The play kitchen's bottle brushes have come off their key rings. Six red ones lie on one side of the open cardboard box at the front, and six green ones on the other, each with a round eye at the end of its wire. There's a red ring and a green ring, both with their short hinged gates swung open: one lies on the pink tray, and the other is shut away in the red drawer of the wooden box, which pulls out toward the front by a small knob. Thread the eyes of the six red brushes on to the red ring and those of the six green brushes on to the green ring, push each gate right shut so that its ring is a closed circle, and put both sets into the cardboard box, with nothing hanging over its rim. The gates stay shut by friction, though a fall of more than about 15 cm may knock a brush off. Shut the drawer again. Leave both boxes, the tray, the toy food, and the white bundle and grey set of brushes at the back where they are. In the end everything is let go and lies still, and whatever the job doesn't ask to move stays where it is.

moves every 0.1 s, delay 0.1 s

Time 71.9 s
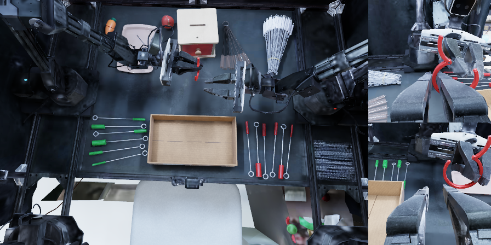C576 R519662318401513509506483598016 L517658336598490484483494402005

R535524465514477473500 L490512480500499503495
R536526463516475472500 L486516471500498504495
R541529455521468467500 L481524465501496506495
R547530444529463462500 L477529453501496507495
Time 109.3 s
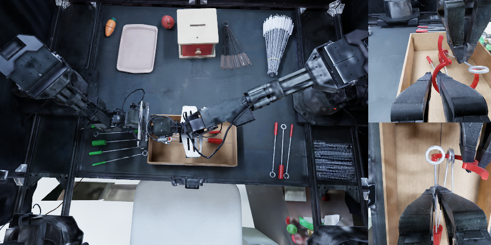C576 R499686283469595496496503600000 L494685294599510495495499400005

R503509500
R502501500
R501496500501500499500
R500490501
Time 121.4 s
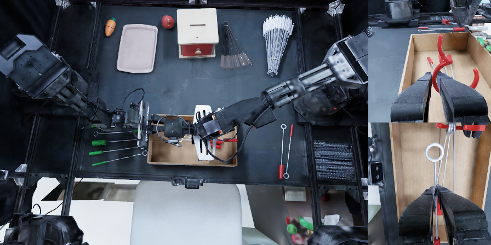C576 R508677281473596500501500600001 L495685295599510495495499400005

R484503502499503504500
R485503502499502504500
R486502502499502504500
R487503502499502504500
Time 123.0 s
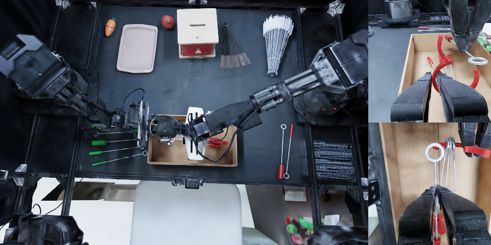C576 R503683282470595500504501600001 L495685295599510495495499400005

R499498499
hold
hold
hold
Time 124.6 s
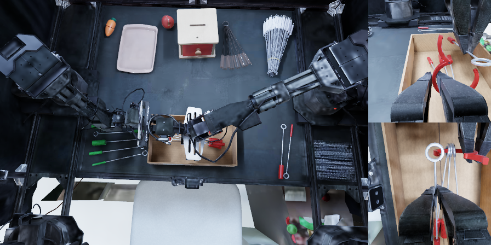C576 R501683282468595500506503600001 L495685295599510495495499400005

R499524502501501497500
R500520503501501497500
R500517503
R500515503
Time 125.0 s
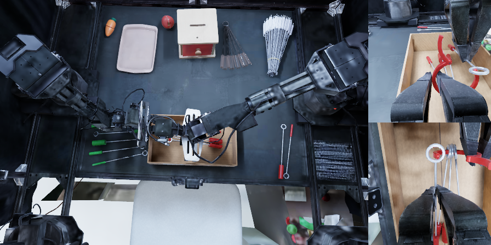C576 R500687282468595500507502600000 L494685294599510495495499400005

R501513502
R501510502
R501510503
R501508503
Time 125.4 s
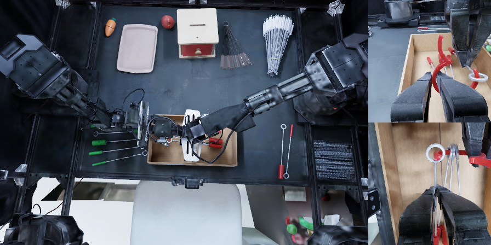C576 R500688282469595500507502600000 L494685294599510495495499400005

R501505502
R501503501
hold
hold
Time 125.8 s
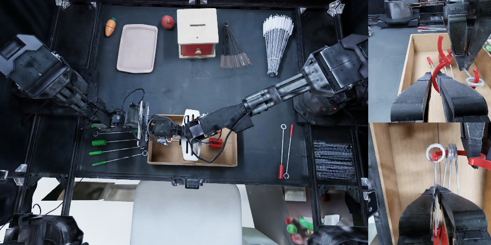C576 R500690282470595500507502600000 L494685294599510495495499400005

hold
hold
R501501500500500500514
R501501500500500500514
R501501500500500499510
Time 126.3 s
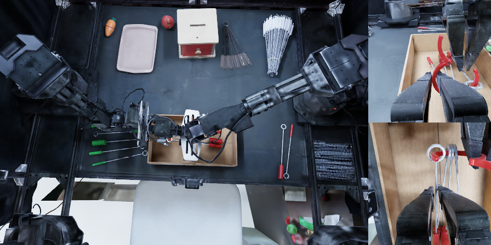C576 R500690282470595500507502600008 L494685295599510495495499400005

hold
hold
hold
hold
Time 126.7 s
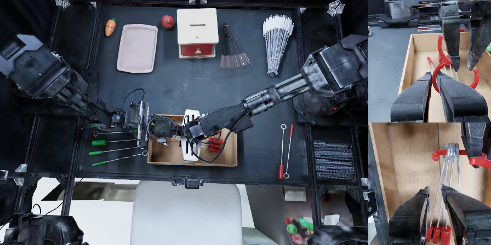C576 R500690282471596501507502600013 L494685295599510495495499400005

R507489500
R515479500499501500500
R536476501496511499500
R552476502492522498500
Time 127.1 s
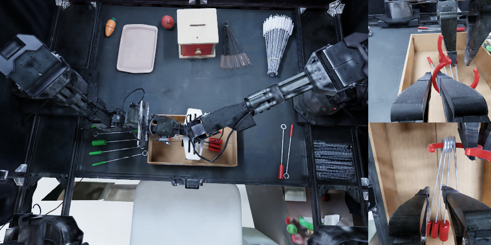C576 R504688284472596501511502599013 L494685295599510495495499400005

R566486502490532496500
R573495502489537495500
R576501503489539494500
R577504505490540493500
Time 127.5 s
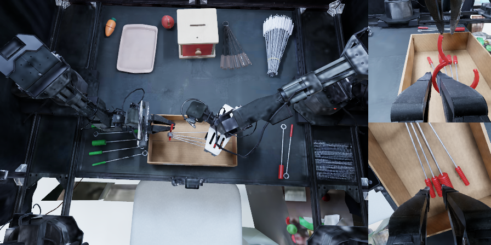C576 R529684285478598499557514581013 L494685295599510495495499400005

R577506506492539492500
R578508506493538492500
R578513506494537492500
R578517507496536491500
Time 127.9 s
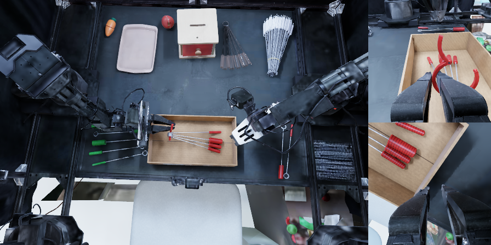C576 R552686286485599498588515544013 L494685295599510495495499400005

R576522508498534491500
R576524508499533491500
R574526509501528491500
R571527509502524492500
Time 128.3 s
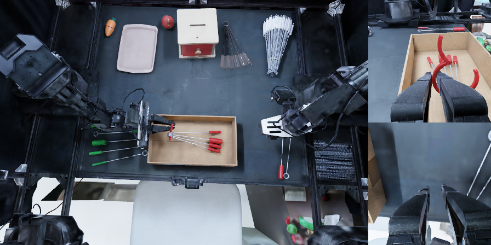C576 R578692287493600497600507499013 L494685295599510495495499400005

R549528508502514494500
R529529506503506496500
R514521506503502497500
R509513505503500497500
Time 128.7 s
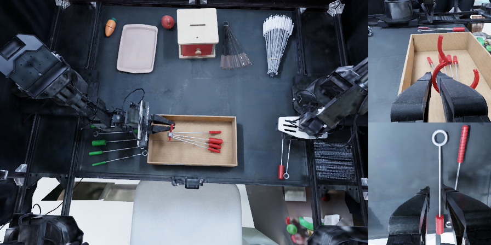C576 R592700287497600497598502480013 L494685295599510495495499400005

R507508505503500497500
R507508506503500497500
R507507505503499498500
R507507505503499498500
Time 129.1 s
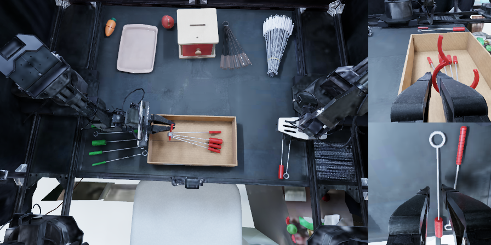C576 R593700287498600497598502480013 L494685295599510495495499400005

R505505504
R503503502
R502502502
R501501501
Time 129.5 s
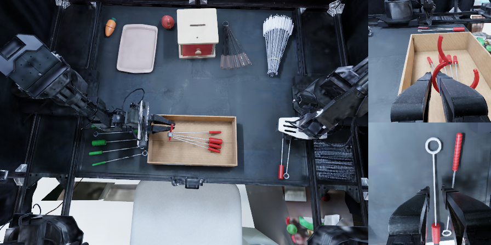C576 R594702288499600499598501481013 L494685295599510495495499400005

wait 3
R499506499
R499513498500499499500
R498514497
R499513499
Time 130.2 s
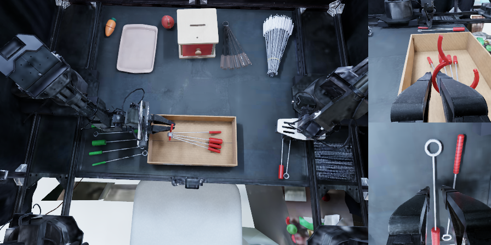C576 R594705287500600500598500481013 L494685295599510495495499400005

R500511500
R499510500
R499506500
R500503501
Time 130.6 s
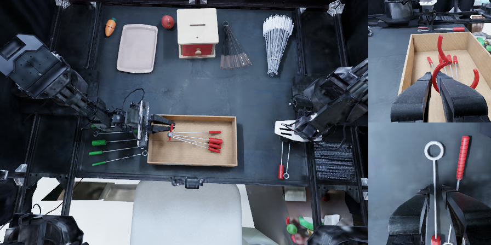C576 R594709287500600500598500481013 L494685295599510495495499400005

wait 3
R499501500
R500500501
R500500501500499500487
R500500501500499500487
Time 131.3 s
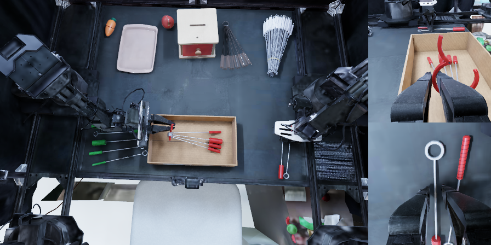C576 R593709287499600500598501482004 L494685295599510495495499400005

hold
hold
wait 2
R497486501
R494472500501500500499
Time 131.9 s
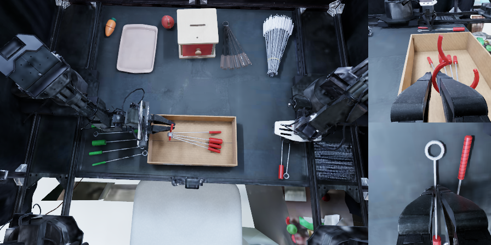C576 R594708287500600500598500483001 L494685295599510495495499400005

R484455497501499501499
R474445494501497502499
R454449493500488504499
R438457491499479505499
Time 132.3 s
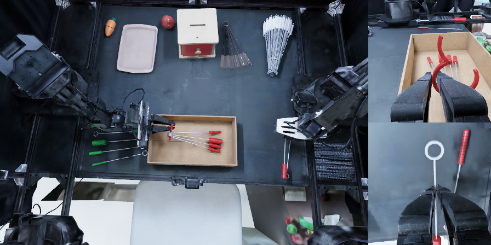C576 R588693287500600503600500491001 L494685295599510495495499400005

R425467490499472507499
R421474490500468508499
R418477490501464509499
R417477490502463510499
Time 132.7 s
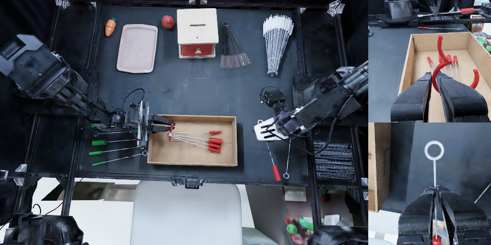C576 R566686285493600502596506526001 L494685295599510495495499400005

R417477491504461510499
R417475490505460511499
R417474490507459511499
R416473491508459511499
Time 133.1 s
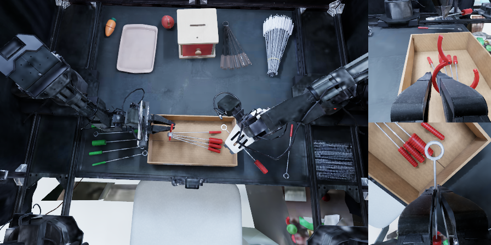C576 R539681283484599502569510572001 L494685295599510495495499400005

R420473492509461510499
R424473494509463510499
R442480496506474509499
R458486498503485507499
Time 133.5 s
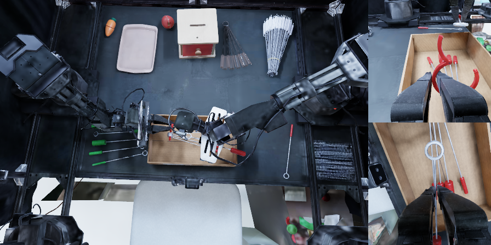C576 R514677281475597504525502597001 L494685295599510495495499400005

R472492499501493506499
R479496500500497505499
R483498501499499505499
R484498501498500505499
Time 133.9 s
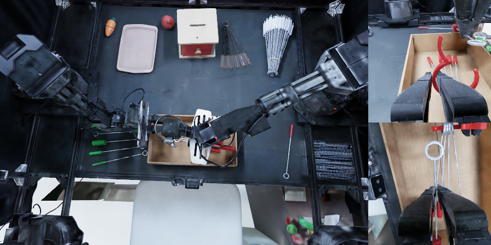C576 R507681280474596505515499599001 L494685295599510495495499400005

R484498502498500505499
R486498502498500504499
R489493502498500504499
R490488501498500504499
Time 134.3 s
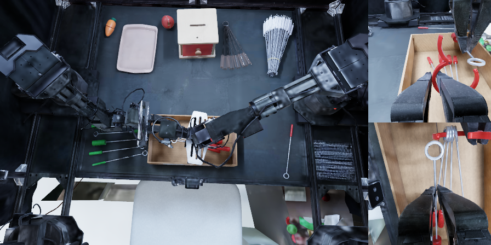C576 R505686281473596504514499599001 L494685295599510495495499400005

R491484501498500504499
R492485502499500504499
R491484502499501504499
R492484501498501504499
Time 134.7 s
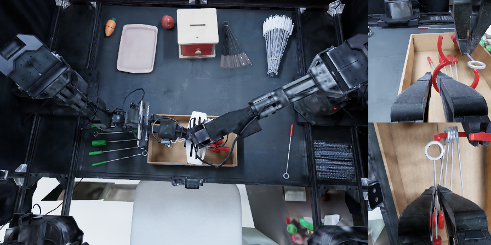C576 R505686281473596504514500599001 L494685295599510495495499400005

R493486501499500504499
R494488501499500504499
R496489500499500503499
R498491499
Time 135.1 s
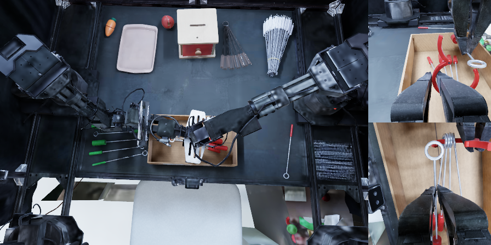C576 R503684281471596504514500599001 L494685295599510495495499400005

R499494499
R500497499
hold
hold
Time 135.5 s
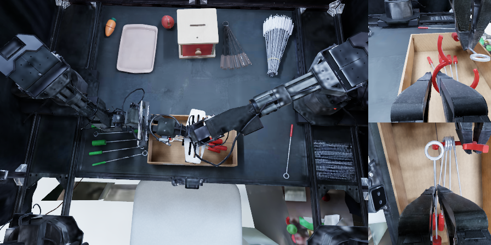C576 R502683281470595503514501599001 L494685295599510495495499400005

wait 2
R500502501500501500499
R499503503500502500499
R498507503
R498510502500502499499
R499513502
R499516502
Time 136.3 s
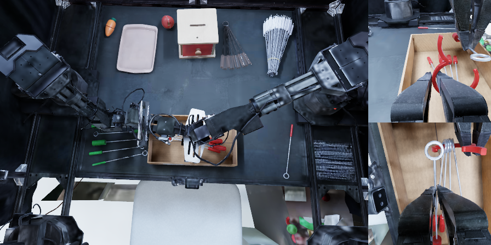C576 R502682281469595503516502599001 L494685295599510495495499400005

R499520500
R499523500501501497499
R499525501501501497499
R498525502501501497499
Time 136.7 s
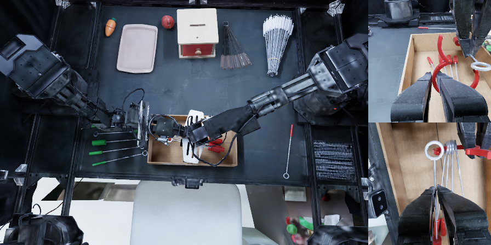C576 R501685281469595503516502599001 L494685295599510495495499400005

R499519502
R499517502
R500514502
R501511501
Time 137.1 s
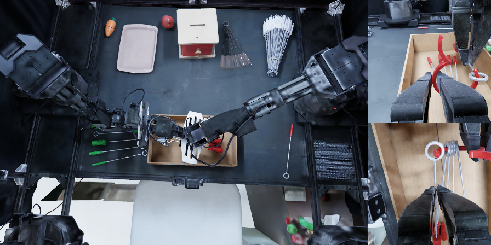C576 R500688281470595503516502599001 L494685294599510495495499400005

R501511501
R501511501
R500508501
R501505502
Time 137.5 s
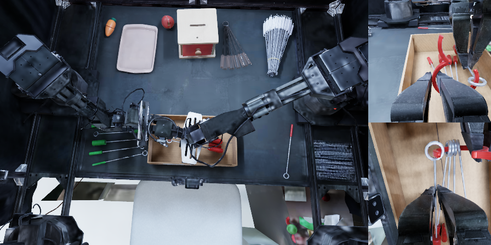C576 R500690281471596504516501599001 L494685295599510495495499400005

R500503501
hold
hold
hold
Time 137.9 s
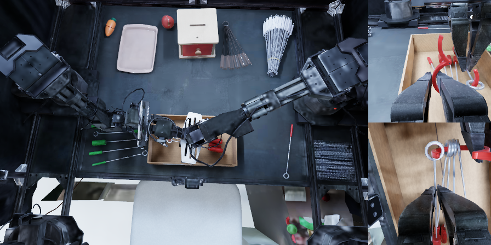C576 R500691281471596504517501599001 L494685295599510495495499400005

hold
R500499500500500500514
R500499500500500500513
R500499500500500500509
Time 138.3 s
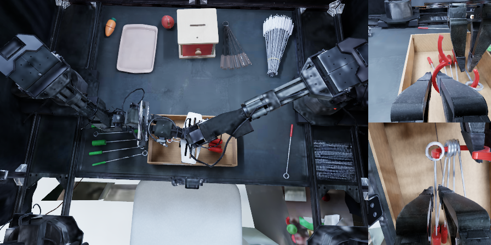C576 R500691281471596504517501599008 L494685295599510495495499400005

hold
hold
hold
R508489500
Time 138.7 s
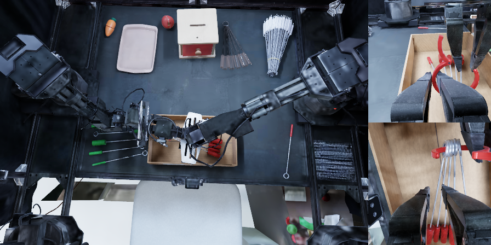C576 R500691281471596504517501599013 L494685295599510495495499400005

R517479499
R538476496501492498500
R556478492502485497500
R571490486503477494500
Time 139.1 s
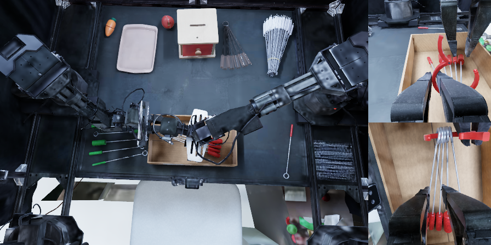C576 R507686282473596504514500599013 L494685295599510495495499400005

R579499483503472493500
R581504484503470493500
R581506485503469493500
R581508486504468493500
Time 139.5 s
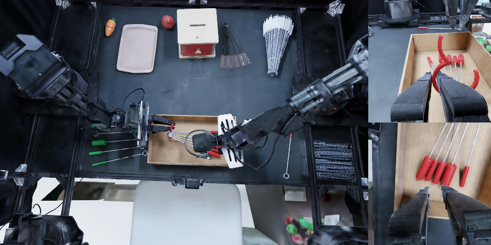C576 R536685276480598499476496597013 L494685295599510495495499400005

R582509486504467492500
R582514488504465492500
R582518489504463492500
R581522490504462492500
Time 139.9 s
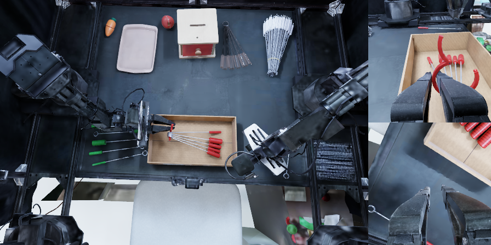C576 R559687270488599497442495582013 L494685295599510495495499400005

R580524490504460492500
R577525491504459493500
R575526493505460493500
R553528497504472495500
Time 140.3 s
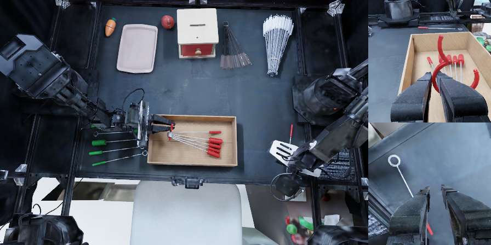C576 R587695264497600497408499539013 L494685295599510495495499400005

R532529501503484496500
R515523505503494497500
R510515507503497498500
R509510507503498498500
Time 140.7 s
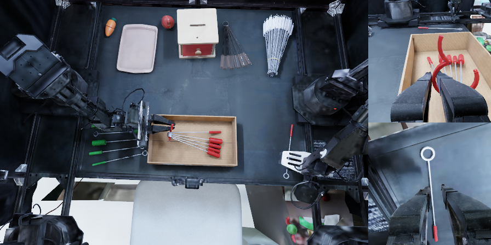C576 R593700262499600497404500527013 L494685295599510495495499400005

R509509507503498498500
R508508507503498498500
R508508507503498498500
R506506505502498498500
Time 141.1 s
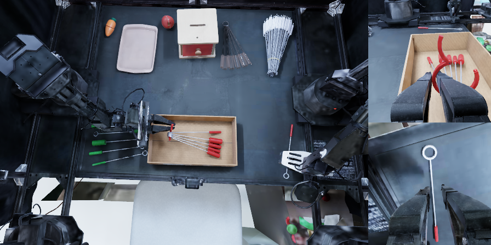C576 R594701263500600498404500526013 L494685295599510495495499400005

R504504503
R502502501
hold
hold
